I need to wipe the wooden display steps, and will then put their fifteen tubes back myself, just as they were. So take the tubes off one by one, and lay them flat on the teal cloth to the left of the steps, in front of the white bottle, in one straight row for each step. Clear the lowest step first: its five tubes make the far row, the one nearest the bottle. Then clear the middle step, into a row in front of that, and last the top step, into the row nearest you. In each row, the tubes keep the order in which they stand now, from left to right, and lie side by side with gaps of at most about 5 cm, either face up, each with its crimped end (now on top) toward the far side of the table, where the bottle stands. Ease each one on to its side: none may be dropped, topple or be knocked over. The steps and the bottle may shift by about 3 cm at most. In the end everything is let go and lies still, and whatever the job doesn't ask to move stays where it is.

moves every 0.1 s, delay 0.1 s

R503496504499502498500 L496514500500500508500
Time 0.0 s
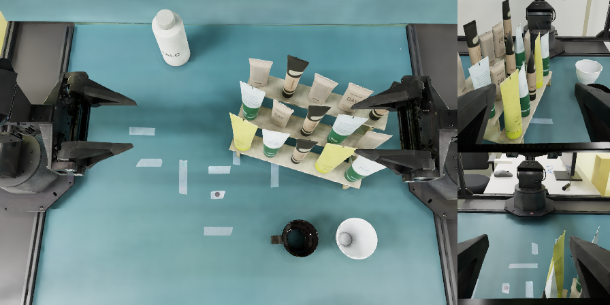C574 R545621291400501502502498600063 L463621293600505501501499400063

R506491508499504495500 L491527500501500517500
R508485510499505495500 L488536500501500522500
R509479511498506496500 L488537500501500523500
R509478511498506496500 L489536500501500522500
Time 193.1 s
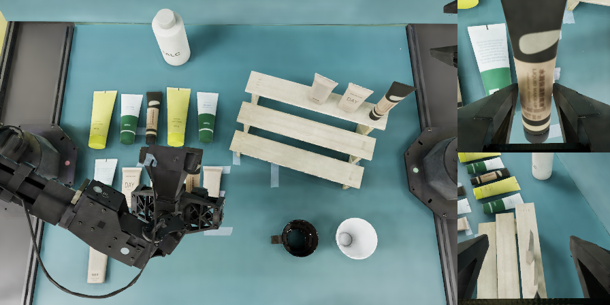C574 R564595314421550535541501591063 L480663275518585549598490483026

L476521482491498505490
L472523479489497505490
L468525474486497506490
L476521482491497505490
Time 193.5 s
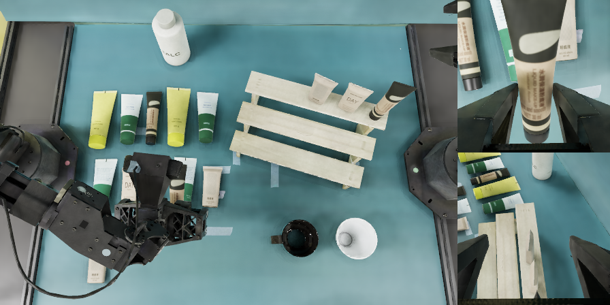C574 R564595314421550535541501591063 L470667266514593535599490487026

L476522483491497505490
L472524480489496505490
L467526476487496506490
L475522483491497506490
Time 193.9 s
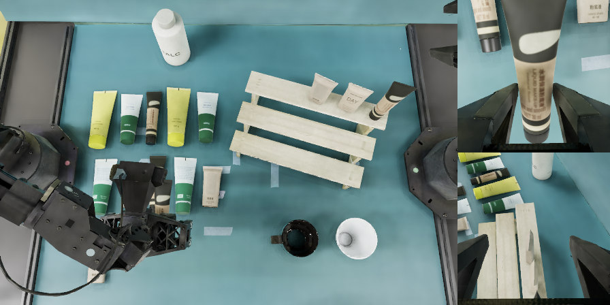C574 R564595314421550535541501591063 L464671260512596524599491490026

L475523483491497506490
L471526480489496506490
L467528476487496506490
L475523484491497505490
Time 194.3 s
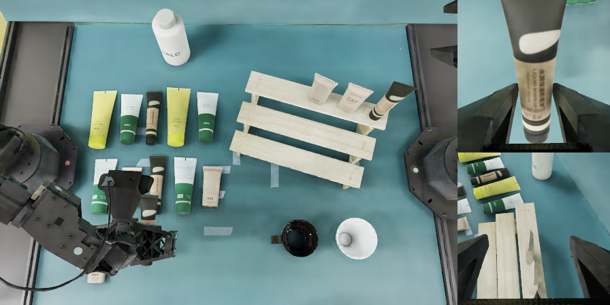C574 R564595314421550535541501591063 L455676251508599508600493494026

L475524484491497506490
L472527483490496506490
L470529481489496506490
L475525485491497506490
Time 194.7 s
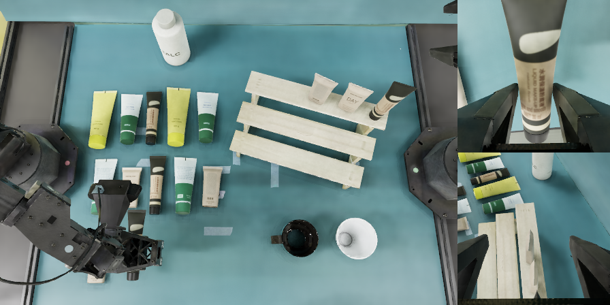C574 R564595314421550535541501591063 L449681245505600496600494497026

L481525491494497505490
L485526495496497505490
L486527497498498505490
L487527499499498505490
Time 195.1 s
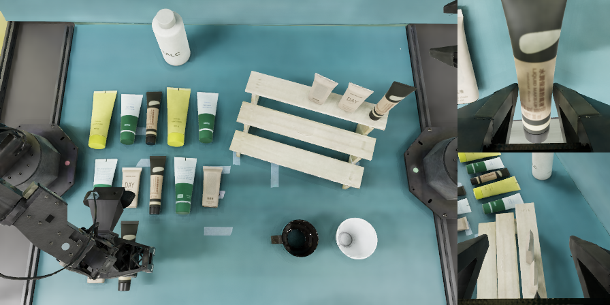C574 R564595314421550535541501591063 L445685240505599486600495498026

L488525500500498505490
L488523501500498505490
L488522501500498505490
L488522502500498505490
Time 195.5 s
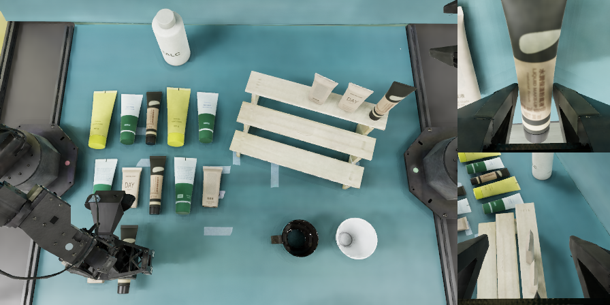C574 R564595314421550535541501591063 L443689239504598483600496499026

L488522502501498505490
L489520503501498505490
L490518504502498505490
L491516506502498505490
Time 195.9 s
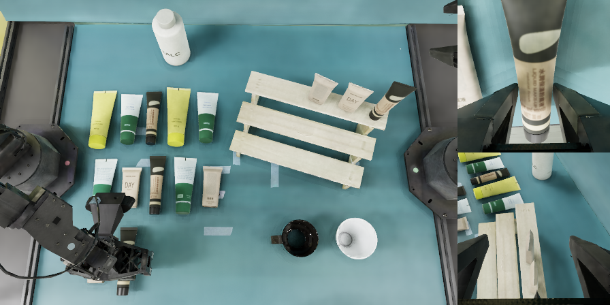C574 R564595314421550535541501591063 L443691238504598481600496499026

L491515506503498505490
L491515506503498505490
L491515506503498505490
L493511504502499504490
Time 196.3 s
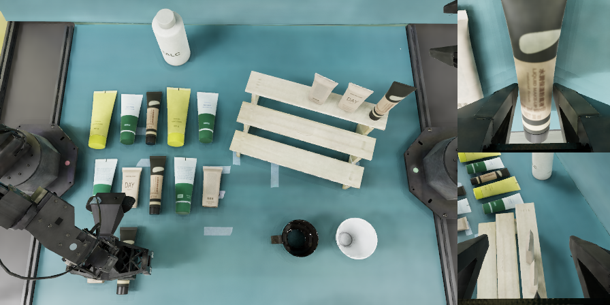C574 R564595314421550535541501591063 L442692238502598482600498499026

L496506502
L498503501
L499501501
hold
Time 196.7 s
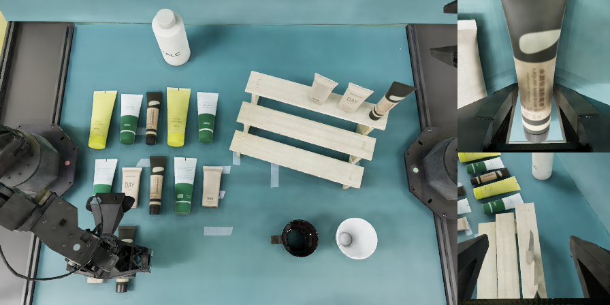C574 R564595314421550535541501591063 L440694239500599483600500500026

hold
L500500500500500500518
L500500501500500500518
L500500500500500500513
L500500500
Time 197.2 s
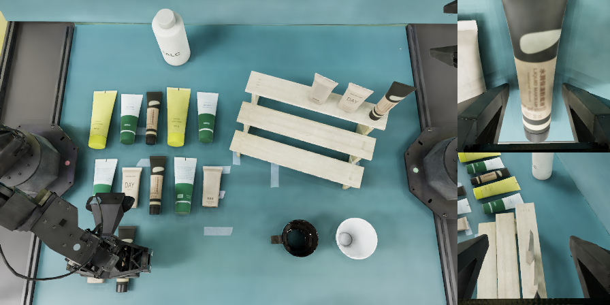C574 R564595314421550535541501591063 L440694239500599483600500500042

hold
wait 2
L503493499
L505486497
L512469503504501498500
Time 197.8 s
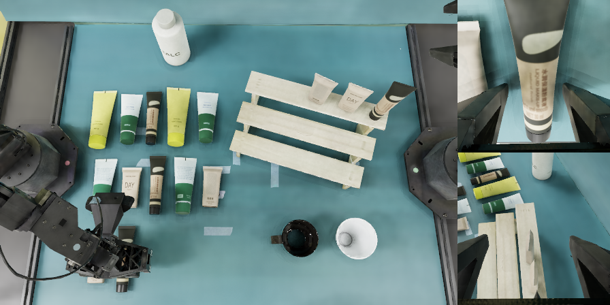C574 R564595314421550535541501591063 L440694239499599484600501500043

L519454509508502496500
L527457516512503495500
L533467520513503494500
L535475521513503494500
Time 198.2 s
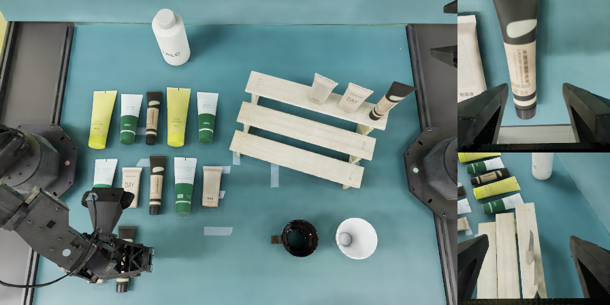C574 R564595314421550535541501591063 L445683243500600495600499497043

L537477523514503494506
L538480523515504495506
L537481523514504495500
L538481523514503494500
